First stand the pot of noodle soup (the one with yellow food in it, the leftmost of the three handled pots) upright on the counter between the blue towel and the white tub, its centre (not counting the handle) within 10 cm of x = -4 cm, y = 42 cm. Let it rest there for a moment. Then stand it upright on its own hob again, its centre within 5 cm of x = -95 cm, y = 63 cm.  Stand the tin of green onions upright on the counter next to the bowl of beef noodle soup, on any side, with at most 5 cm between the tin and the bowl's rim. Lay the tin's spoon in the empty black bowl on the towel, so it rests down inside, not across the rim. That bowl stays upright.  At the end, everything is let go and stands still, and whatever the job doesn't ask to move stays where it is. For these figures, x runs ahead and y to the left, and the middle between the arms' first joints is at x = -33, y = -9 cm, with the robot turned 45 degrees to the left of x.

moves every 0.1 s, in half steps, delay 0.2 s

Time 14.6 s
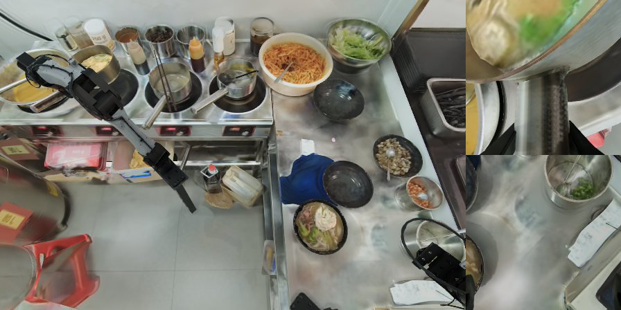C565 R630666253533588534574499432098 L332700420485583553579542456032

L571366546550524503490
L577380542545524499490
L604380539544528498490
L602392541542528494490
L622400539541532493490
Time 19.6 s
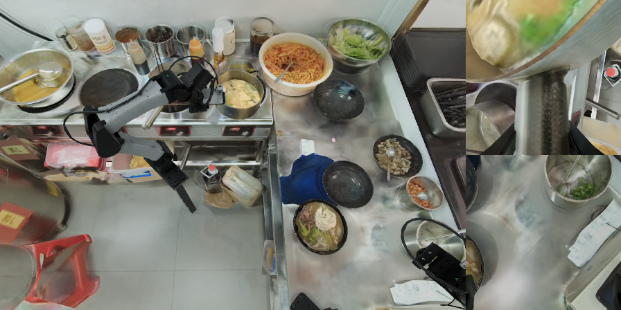C565 R630666253533588534574499432098 L475689395521584551511550414032

L563426541534480479490
L567428542534482482490
L581432544534484482490
L568432540533484481490
L571432540530486481490
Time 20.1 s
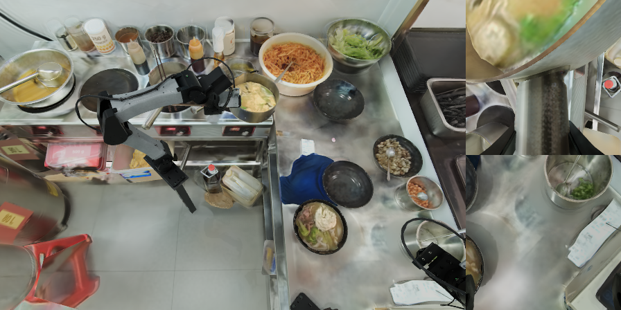C565 R630666253533588534574499432098 L490689394524583551507551414032

L574428543530488481490
L587428546530490481490
L571430543530488481490
L574430543528490479490
L580430545528492479490
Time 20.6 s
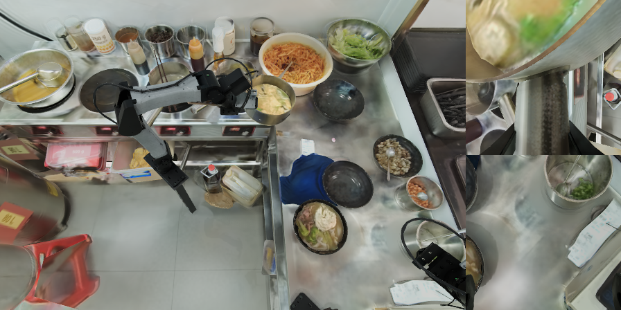C565 R630666253533588534574499432098 L505690394527583549502551414032

L593430548528494479490
L577430545528494479490
L573444541527496478490
L572456539525496480490
L583468542525496480490
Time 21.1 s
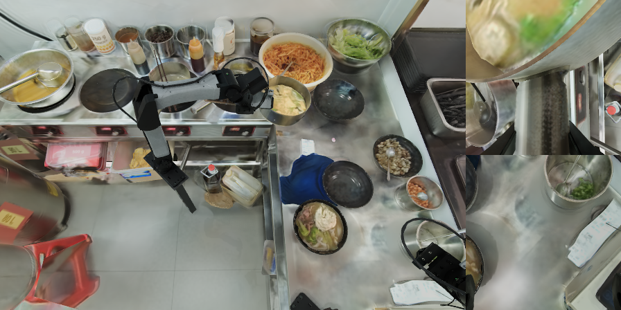C565 R630666253533588534574499432098 L519692396530583547498550413032

L565460538526494482490
L545474533526494482490
L531484532525492480490
L529502533527490478490
L514504530524486484490
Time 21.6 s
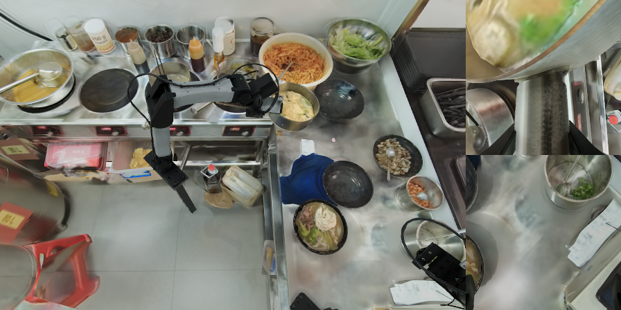C565 R630666253533588534574499432098 L529700397533583545493550413032

L498528524519486493490
L493546523520486496490
L498554524519486493490
L499528526521486491490
L499524526521486491490
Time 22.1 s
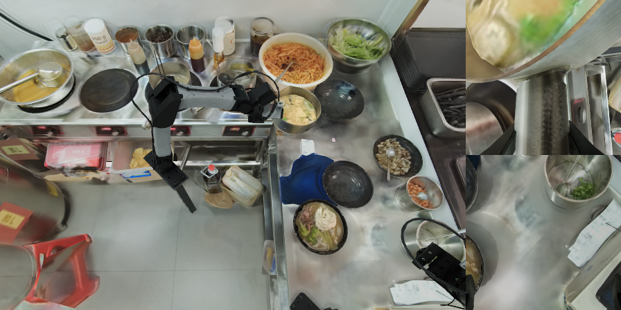C565 R630666253533588534574499432098 L532711398538580546495551414032

L503518527522486487490
L508512528523486486490
L503508527520484489490
L502506525519484490490
L502494525520484489490
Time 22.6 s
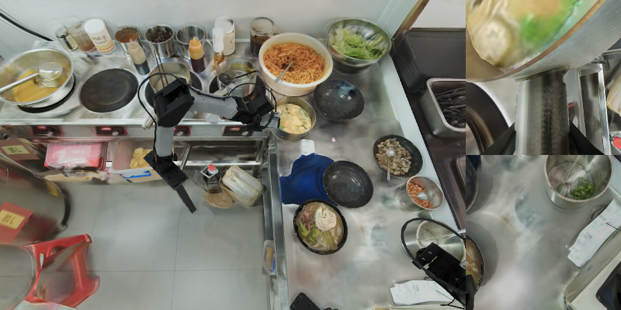C565 R630666253533588534574499432098 L532725398537581546494551414032

L504492520518488489490
L502494513513490490490
L503496508511492491490
L505500507508492491490
L505504504507494492490
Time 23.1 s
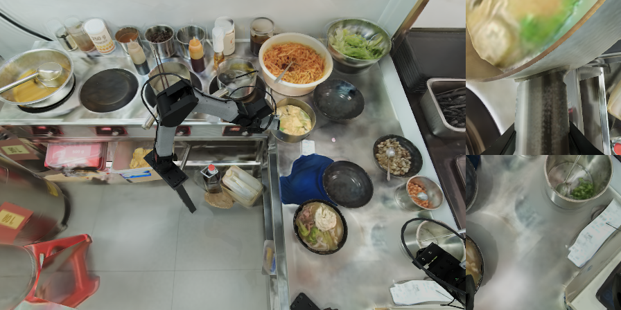C565 R630666253533588534574499432098 L533729398539579546495552415032

L504508501505494491490
L504512498504496493490
L501512498504496493490
L499508502505494494490
L495504506507492495490
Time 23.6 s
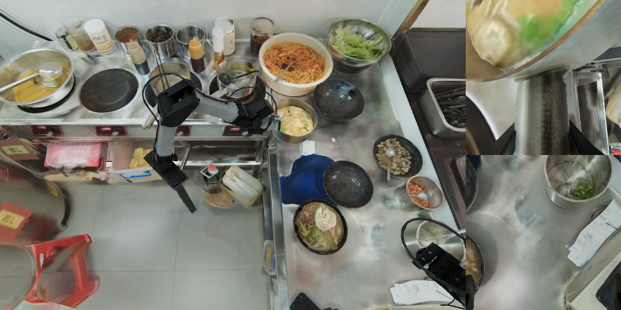C565 R630666253533588534574499432098 L535730397542579544495551414032

L493504508507492498490
L492504506507492498490
L493504508508492497490
L492502506507492498490
L492500506506492500490
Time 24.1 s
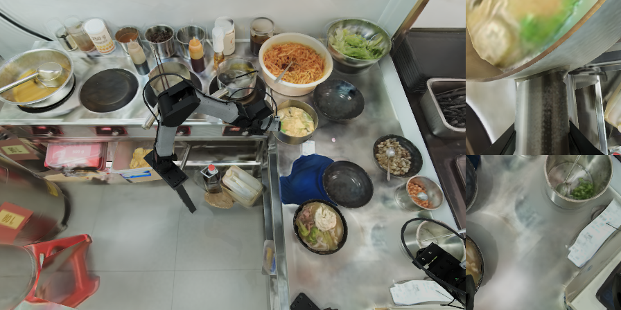C565 R630666253533588534574499432098 L535730397544578544496551414032

L493500505503494500490
L493500505503494500490
L493500505
L493500505
L495498506
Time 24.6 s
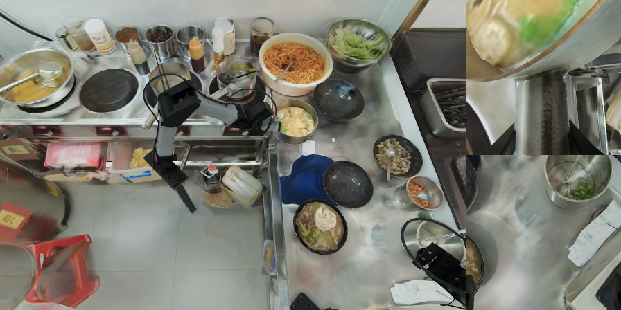C565 R630666253533588534574499432098 L535731397544577546498552415032

L495498506
L495498506
L495498506503498503524
L495498506502498501524
L493502505502500504519
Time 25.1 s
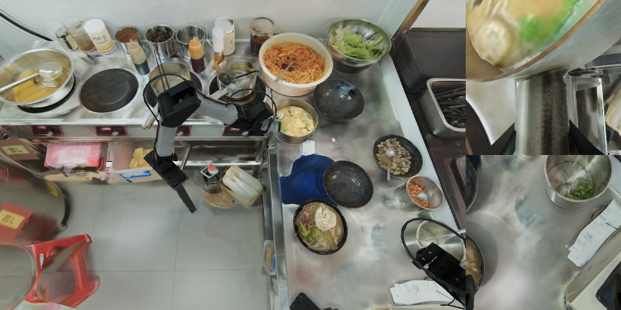C565 R630666253533588534574499432098 L535730397544577546499552415033

L482534493497506516500
L482544490497508519500
L484542488496508517500
L486540488495502525517
L489538491495496530517
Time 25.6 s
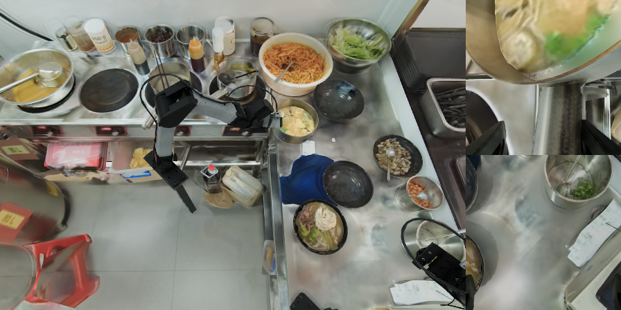C565 R630666253533588534574499432098 L537725399547572550506555416054

L497528497497494521508
L504518495499496510500
L502518491
L501522490
L499526489
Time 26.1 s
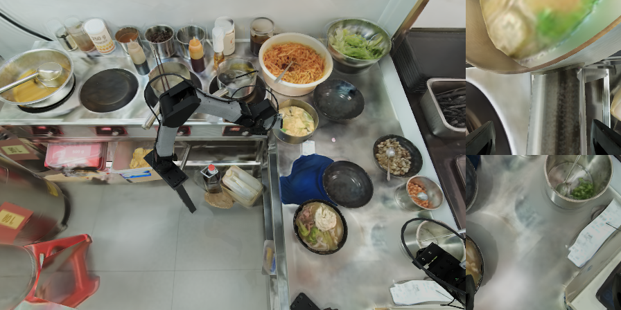C565 R630666253533588534574499432098 L535727399537578551501555416071

L499526489495502503500
L499520489
L499514492
L499510492
L500510494
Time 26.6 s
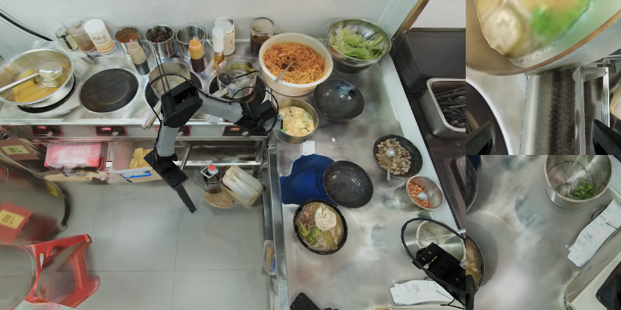C565 R630666253533588534574499432098 L535729399535578551500554416071

L498506496
L497506497
L497504497
L496504499
L496504499
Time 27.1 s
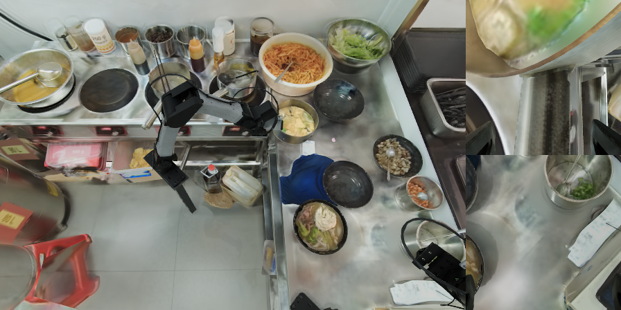C565 R630666253533588534574499432098 L535729398535579550500554416071

hold
hold
hold
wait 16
L502498501500498500460
L502498501500498500460
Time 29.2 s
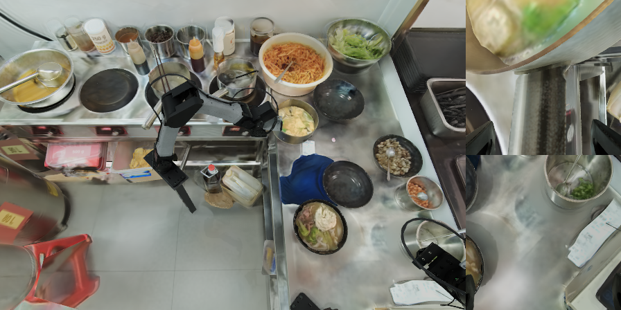C565 R630666253533588534574499432098 L535730398535579550500553415071

L502498501500500500460
L501500498500500500467
L502500501498496499470
L502500501498498499470
L502500501498498499470
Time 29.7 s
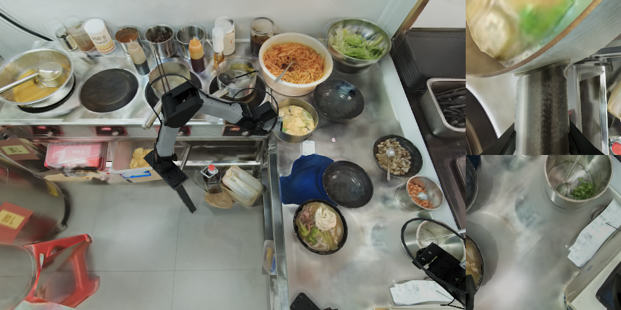C565 R630666253533588534574499432098 L535730398535579549498553415032

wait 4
L503474500499502492490
L504450498499506486490
L504412495499510483490
L507374492497512479490
L512330495500510479490
L523338507505508475490
L537356519512504468490
L543324524516502463490
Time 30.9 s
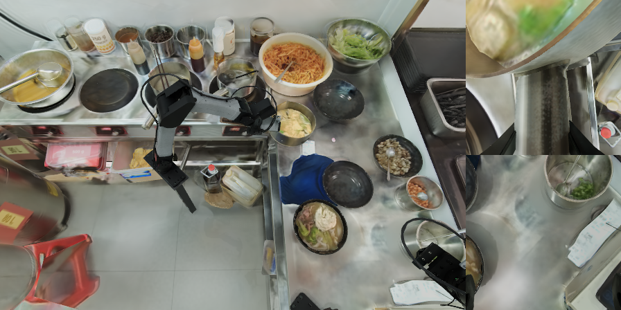C565 R630666253533588534574499432098 L531726394532585541492546412032

L543326524516502463490
L546334526517502459490
L545350528520500459490
L541354530518500460490
L541354530520500459490
